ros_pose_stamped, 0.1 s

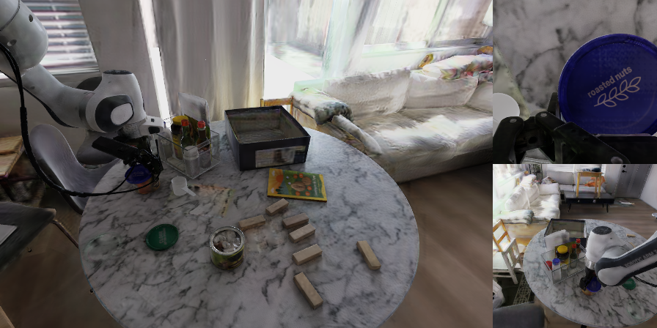R 584 146 38, -1 0 -100, -13 99 0, 89. Camera 224 -507 569, 67 46 -58, 58 -82 1
pose: {position: {x: 0.5844, y: 0.1458, z: 0.0375}, orientation: {x: 0.064, y: -0.998, z: 0.000, w: 0.004}}
gripper: {position: 0.0886}

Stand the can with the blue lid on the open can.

pose: {position: {x: 0.5847, y: 0.1469, z: 0.0362}, orientation: {x: 0.064, y: -0.998, z: 0.000, w: 0.006}}
